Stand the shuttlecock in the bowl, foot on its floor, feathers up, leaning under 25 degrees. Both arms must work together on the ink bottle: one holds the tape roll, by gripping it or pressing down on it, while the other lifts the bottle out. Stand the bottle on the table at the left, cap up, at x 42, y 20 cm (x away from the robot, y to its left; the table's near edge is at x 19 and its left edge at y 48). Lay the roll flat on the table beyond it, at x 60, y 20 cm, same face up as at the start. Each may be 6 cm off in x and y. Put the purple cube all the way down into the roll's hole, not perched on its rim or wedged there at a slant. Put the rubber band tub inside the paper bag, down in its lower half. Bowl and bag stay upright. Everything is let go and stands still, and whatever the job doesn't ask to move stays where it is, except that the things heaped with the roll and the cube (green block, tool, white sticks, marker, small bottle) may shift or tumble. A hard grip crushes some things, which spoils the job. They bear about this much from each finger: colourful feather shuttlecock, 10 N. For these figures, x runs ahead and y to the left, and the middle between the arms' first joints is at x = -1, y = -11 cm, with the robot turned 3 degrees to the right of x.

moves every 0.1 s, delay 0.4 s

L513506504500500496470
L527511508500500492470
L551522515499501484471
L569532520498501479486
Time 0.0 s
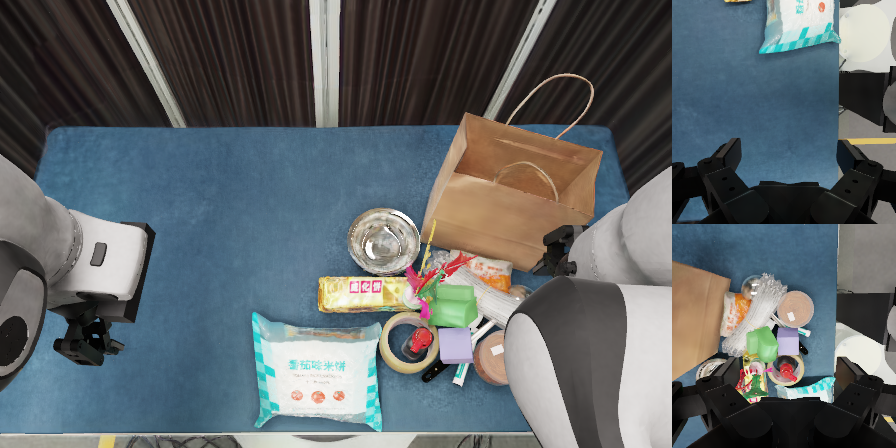C567 R559646283500600502498502400085e554563163 L435651284502600496494496400085e428562169

L579540523497502475500
L582544525496502474500
L582546527495502474500
L582545528496502474500
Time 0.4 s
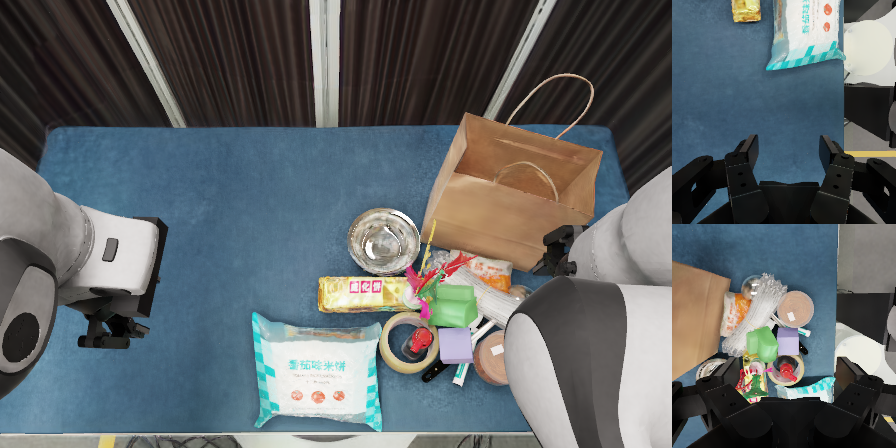C567 R559646283500600502498502400085e554563163 L446653287513599498494499400055e427561174

L582543530496502474500
L582542532497502475500
L581543532497502475500
L580546531498502476500
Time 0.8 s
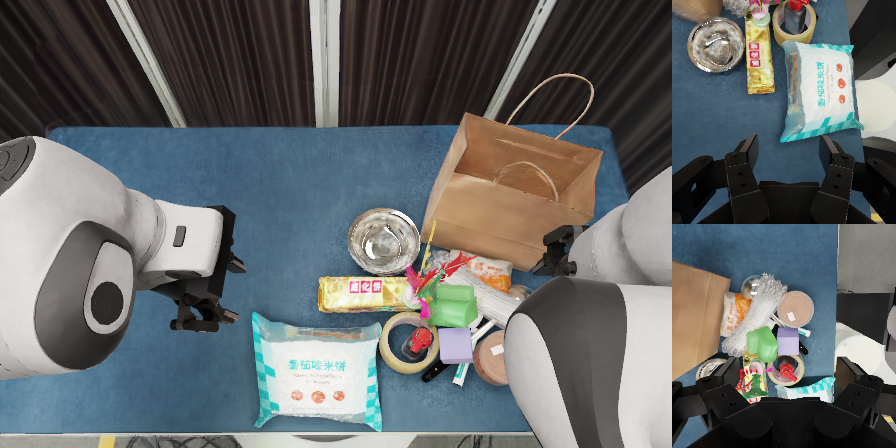C567 R559646283500600502498502400085e554563163 L471664294540591496492499400055e426556191

L574549527498501482500
L568552522499501487500
L559548515499501493500
L553544510500501496500
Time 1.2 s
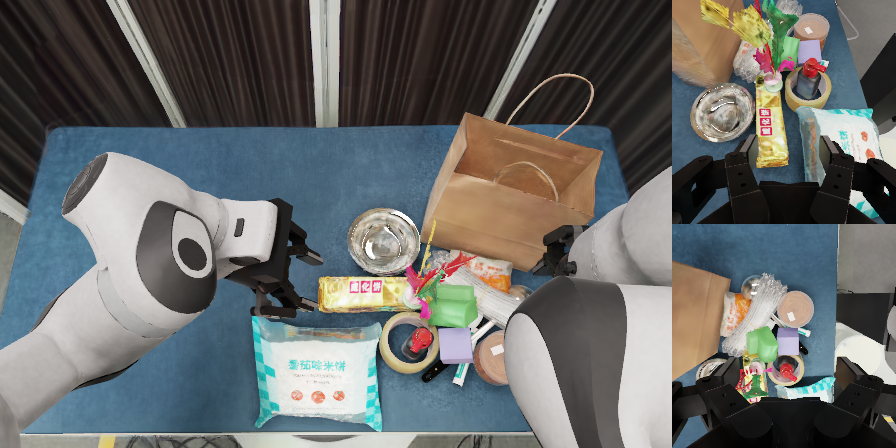C567 R559646283500600502498502400085e554563163 L494673299562578494490500400055e431555210

L541535507
L531528506
L519518505
L510510505
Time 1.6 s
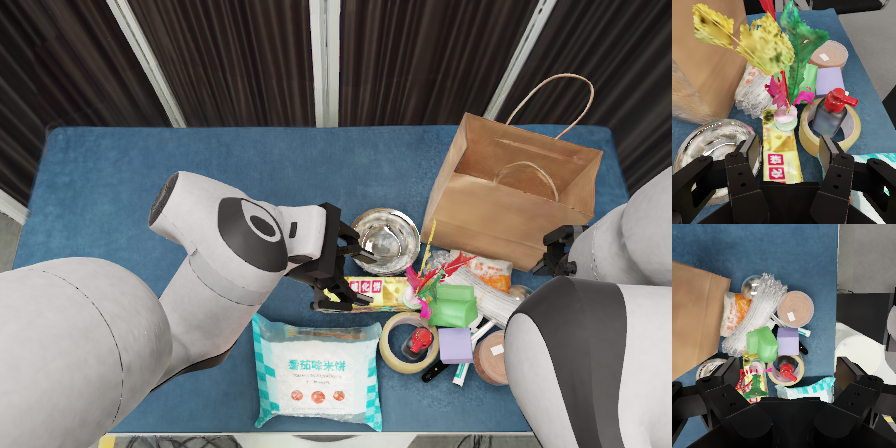C567 R559646283500600502498502400085e554563163 L515688304572568491489499401055e444561230

L505505505
L503503504
L503503504
L503504503
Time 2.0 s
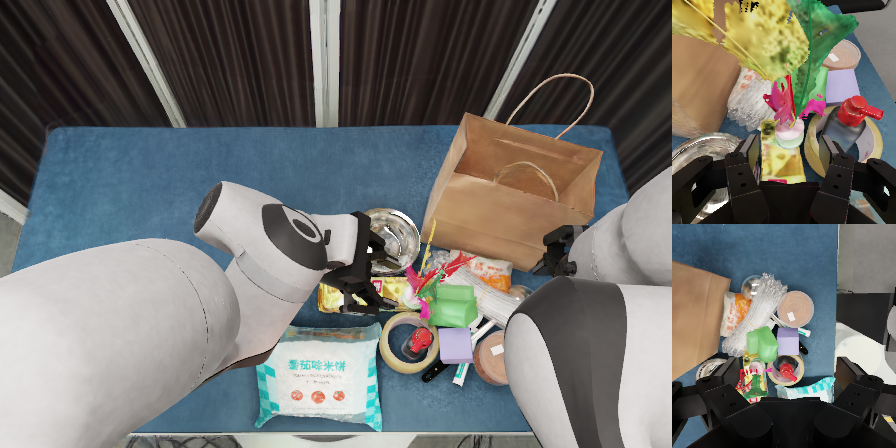C567 R559646283500600502498502400085e554563163 L522695304572568490488499401055e450564237

L502504502
L502504501
L502504500
L502502500
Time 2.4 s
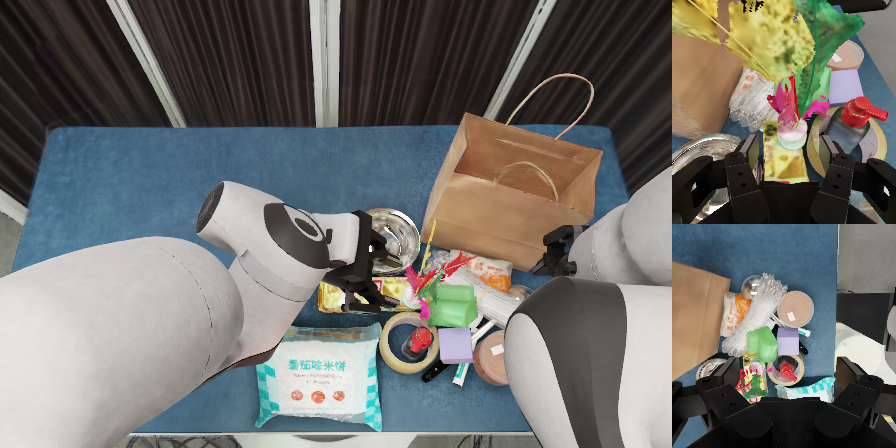C567 R559646283500600502498502400085e554563163 L522694305573568491489500401055e450564237

hold
hold
hold
hold
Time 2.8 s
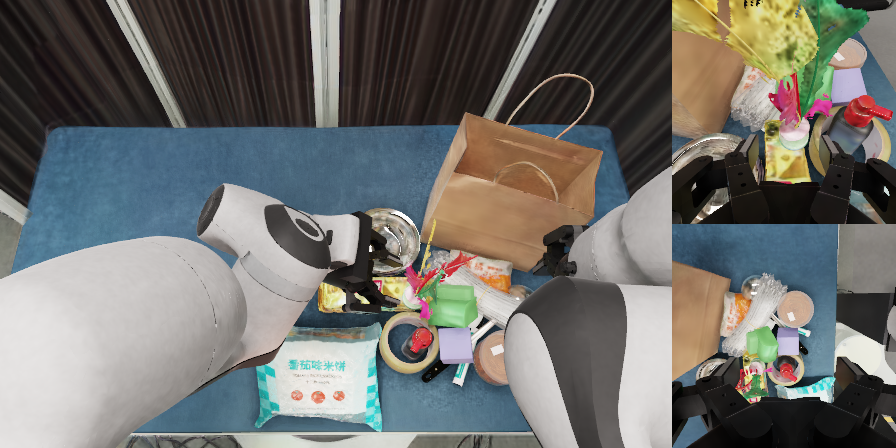C567 R559646283500600502498502400085e554563163 L523695305573568492489500401055e451565238

hold
L500497496
L501494493
L501494493
L500494493
L498494494
L497494495
L505501495
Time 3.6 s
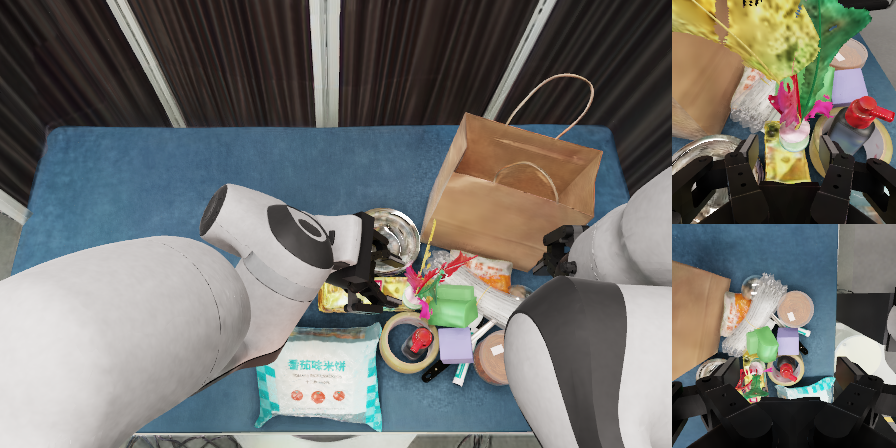C567 R559646283500600502498502400085e554563163 L523695305573568492489500401055e451565238

L512508494
L517514493
L519519493
L518521497
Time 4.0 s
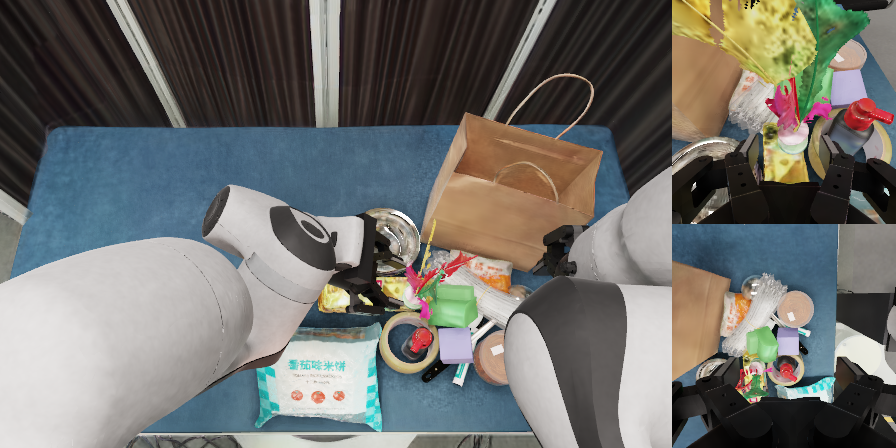C567 R559646283500600502498502400085e554563163 L524695305573568492489500401055e452565238

L517520500
L512515503
L507510505
L503506505
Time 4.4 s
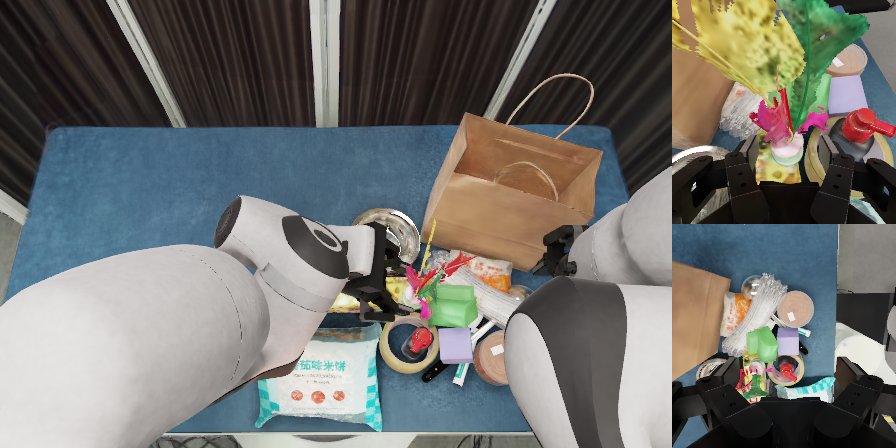C567 R559646283500600502498502400085e554563163 L529698302573568492489500401055e454566239

L502503504
L501502504
L501502503
L501502503500500500477
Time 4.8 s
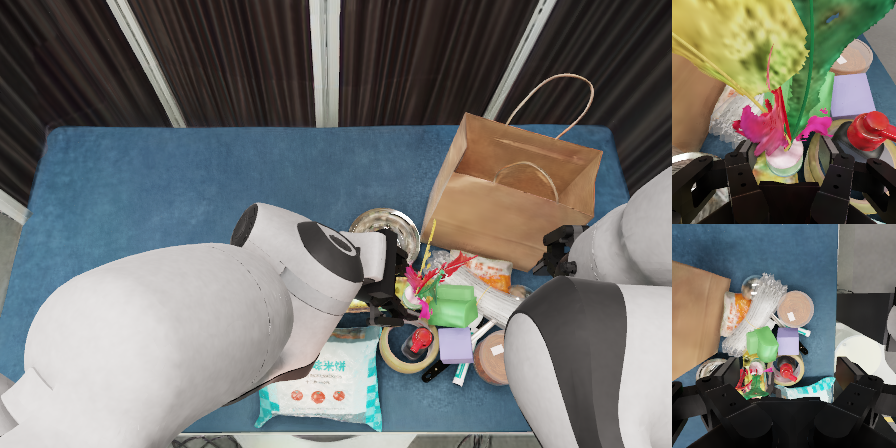C567 R559646283500600502498502400085e554563163 L531702302573568492489500401055e456568241

L500502502500500500477
L500502502500500500478
L500501501500500500493
hold
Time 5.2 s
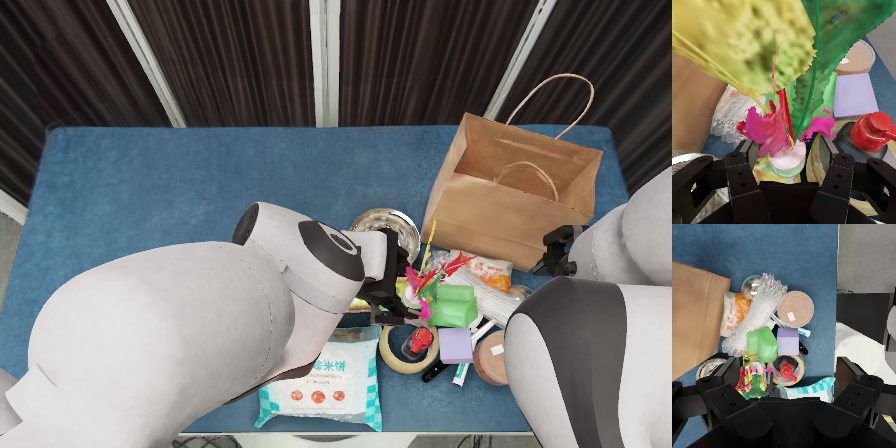C567 R559646283500600502498502400085e554563163 L532702302573568492489500401055e457569241

hold
hold
hold
hold
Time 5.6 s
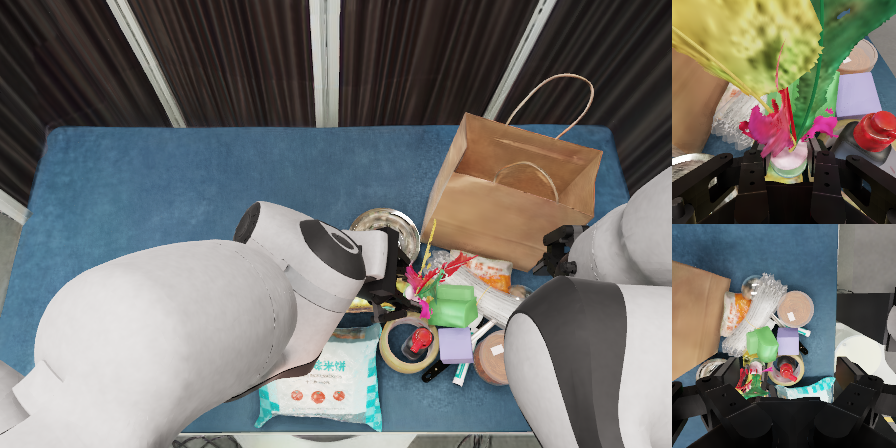C567 R559646283500600502498502400085e554563163 L532702303573568492489500401032e457569242

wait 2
L498490503
L497481506
L491480519500495500500
L485480530499491501500
L485484526498491501500
L483487530498490501500
L483491532498490501500
L486493530498490501500
L486498534498488500500
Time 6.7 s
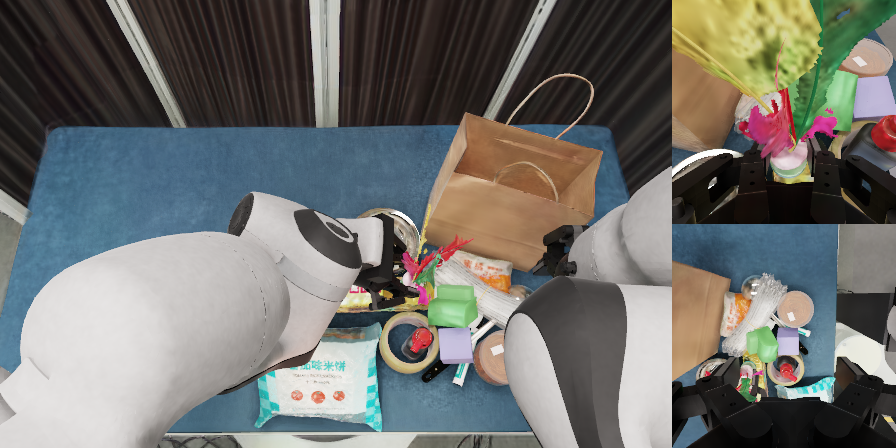C567 R559646283500600502498502400085e554563163 L529699310573568498496502400032e455569242

L486504537497487500500
L491506528497490500500
L494514522497493500500
L497520517497495500500
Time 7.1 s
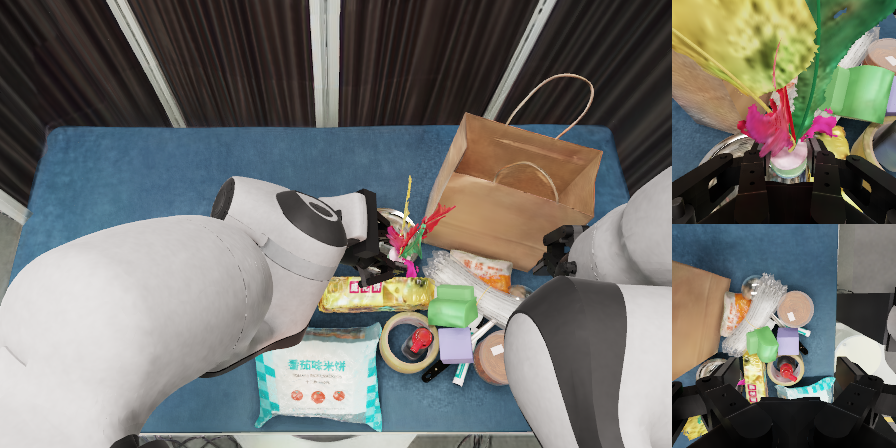C567 R559646283500600502498502400085e554563163 L524697320573568505505502400032e454569244

L499517512498496500500
L500519508
L501518506
L501516504
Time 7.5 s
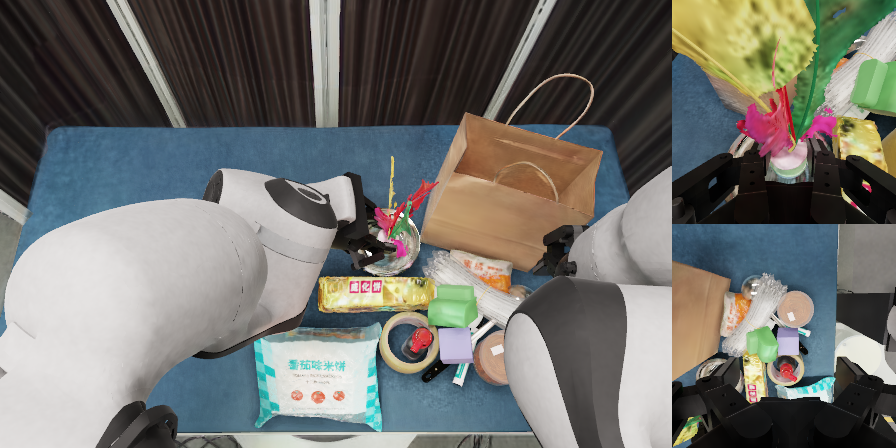C567 R559646283500600502498502400085e554563163 L521700327572568511513501401032e454571247

L501514503
L501509503
L501506503
L501505503
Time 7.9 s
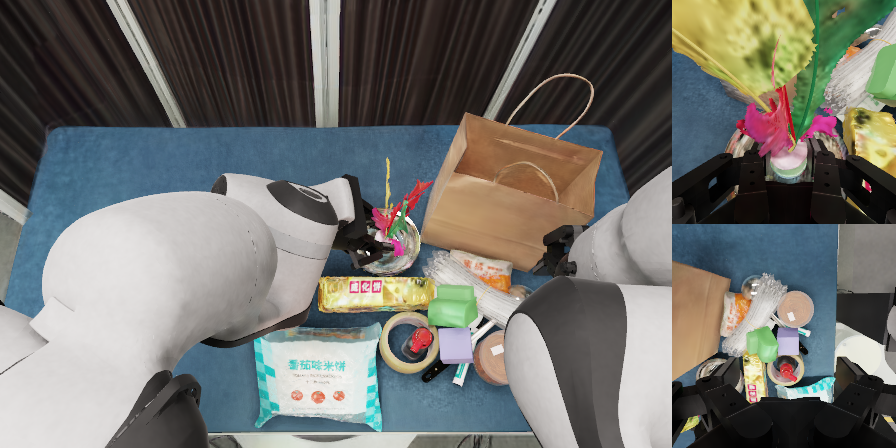C567 R559646283500600502498502400085e554563163 L520706329572569511516500401032e456575251

L501506503
L502507502
L502508502
L502505501
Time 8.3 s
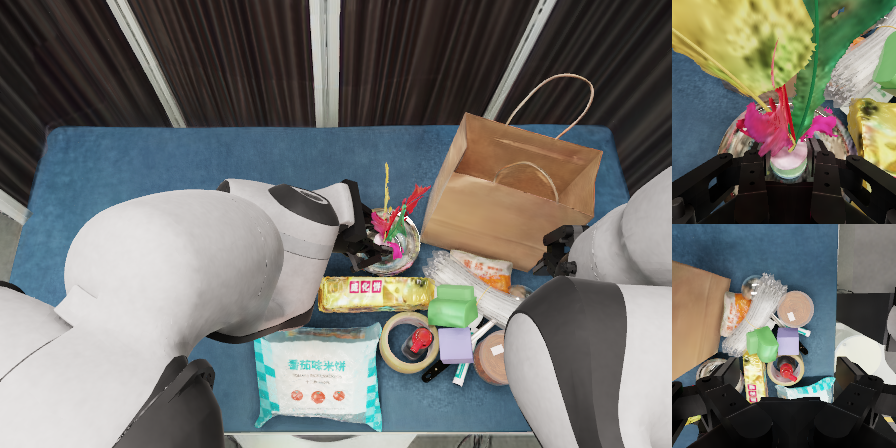C567 R559646283500600502498502400085e554563163 L520710329572569511516500401032e457577253

L502502502
L502499502
L502498501
L502498501
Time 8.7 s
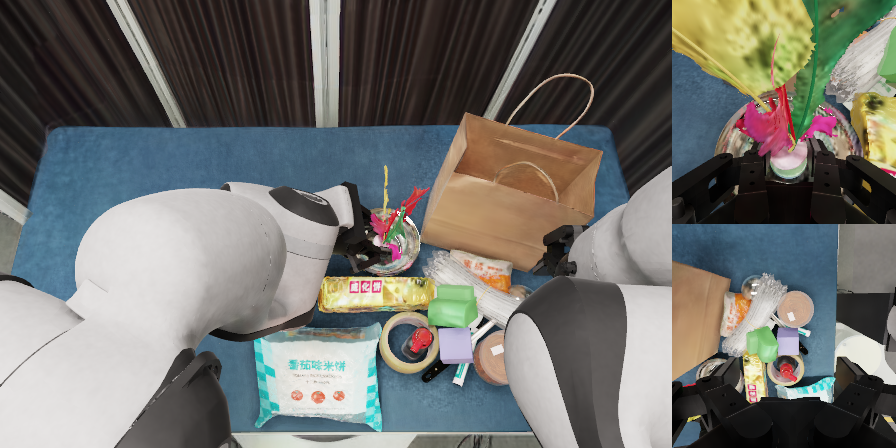C567 R559646283500600502498502400085e554563163 L520712329572569511516500401032e458578254

L502498501
L502498501
L502498500
hold
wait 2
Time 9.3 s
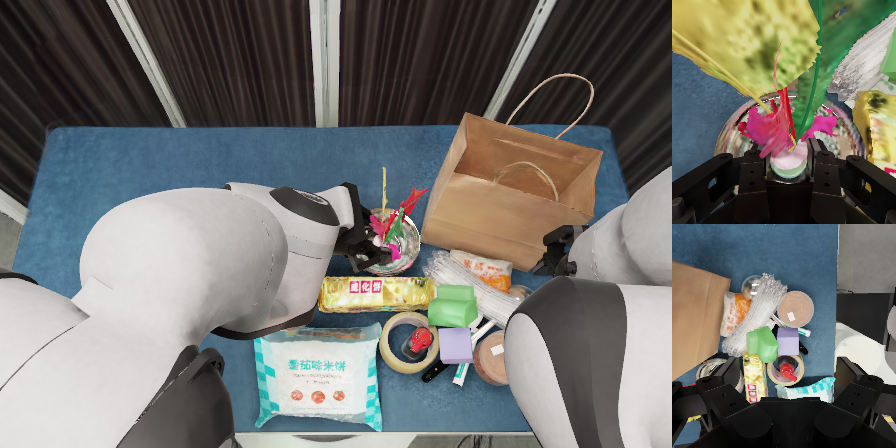C567 R559646283500600502498502400085e554563163 L520712330572569512516500401032e458578254

L501500499499501499512
L501500499499501499512
R496505502499495502460 L500501499499500500511
R492510503498491503460 L500501500
R486517506497484506460
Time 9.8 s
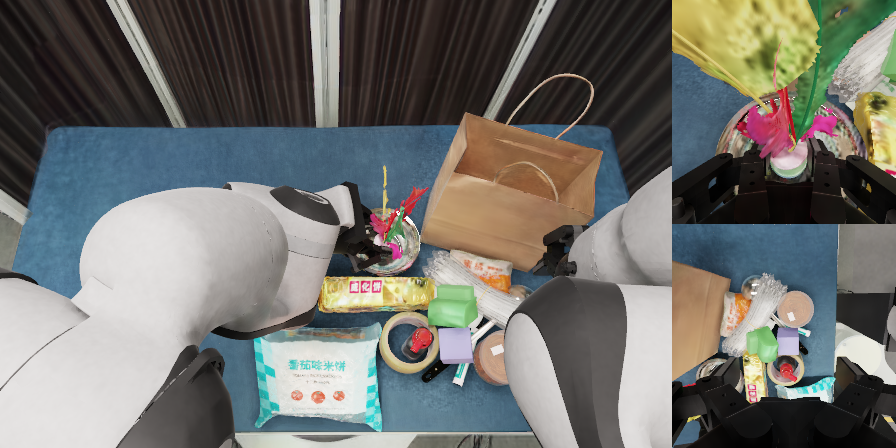C567 R559646283500600502498502400085e554563163 L520712330572569512516500401032e458578254

R481525508496480508475
R478531510495477510490 L490492498
R476534511494477511500 L480482497
R476535511493476511500 L468471493
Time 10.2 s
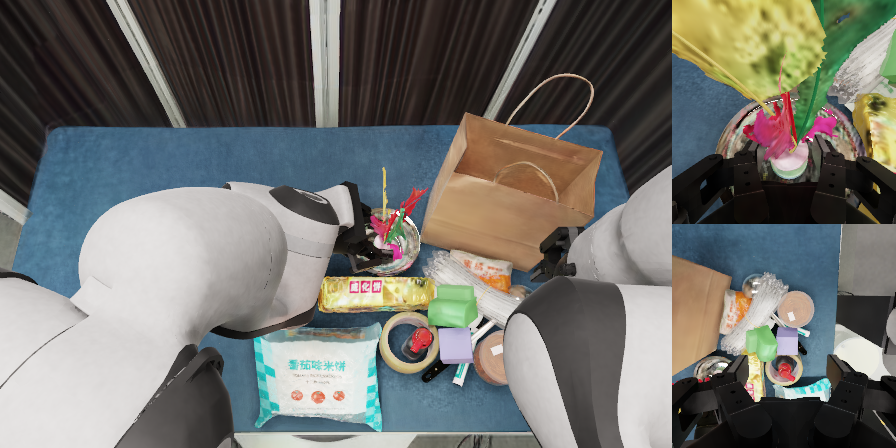C567 R558646283499600501505501400054e555562165 L521712330572568511516500401044e458578254

R476534512493476511500 L459460487
R477532512493476510500 L463458465499501501462
R477530514494476510500 L470460445498500501462
R477529514494476510500 L485469421498499502463
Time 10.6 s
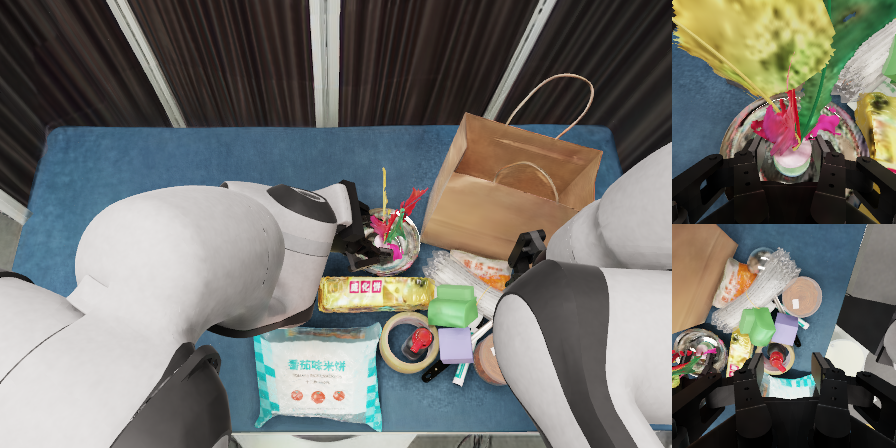C567 R553652285492600497526499403044e558560170 L519711331572568512517500401044e457577254

R478529514494476510500 L495476406498498502478
R479530513494476510500 L502482400499497503494
R480531512494476510500 L503485400499496504500
R480536509494480509500 L502488411500497504500
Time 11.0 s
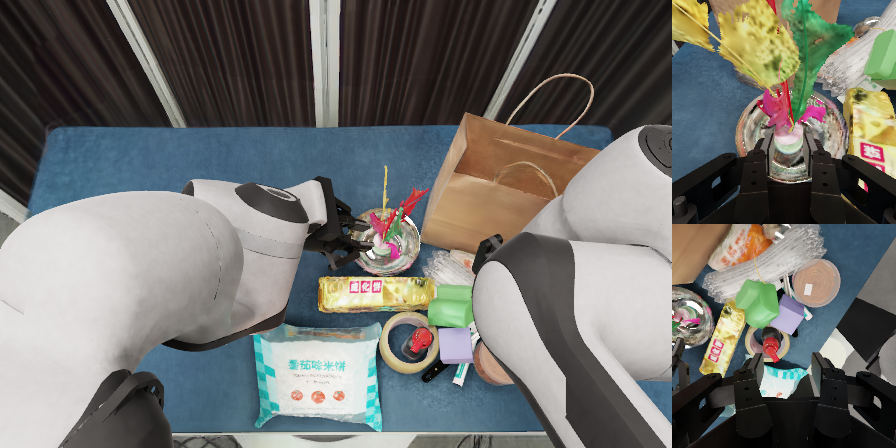C567 R546662286485598487553497415044e561557183 L510702324572568513518500402012e451569245

R480540507495484507500 L501490423501497504500
R481545503497490505500 L504498444501497503494
R482549500498495503500 L508506461501498503514
R486544497498498502500 L510512479
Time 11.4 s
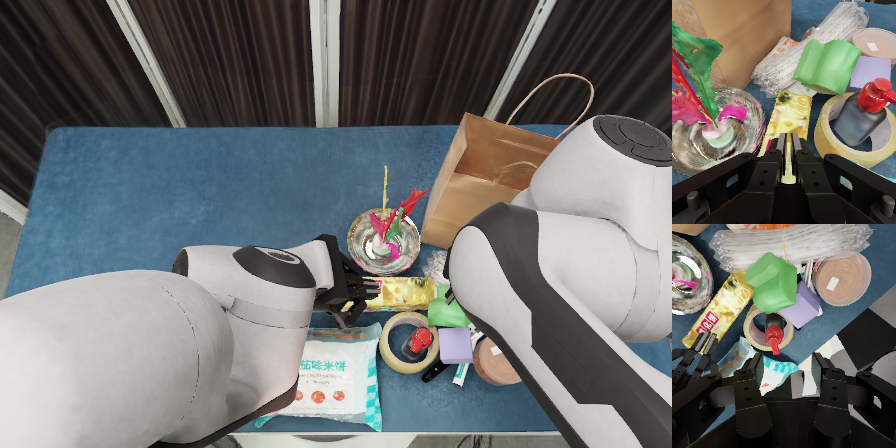C567 R541670288480596478572499431044e560555195 L514699297571569514521498402006e448562231

R489539493 L511516491501500502505
R493526493 L506515497501500503493
R495515495 L503513500500500503486
R496508497 L500509500
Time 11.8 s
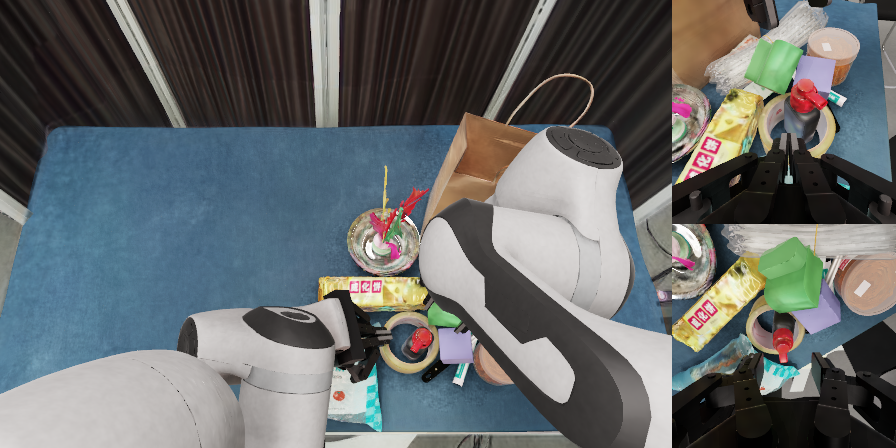C567 R536682289480594474578500437044e558555205 L518699283570569516524499403014e448559224

R496505497 L499506499
R496505497 L498504499
R496505497 L497503498
R498504497 L498503498
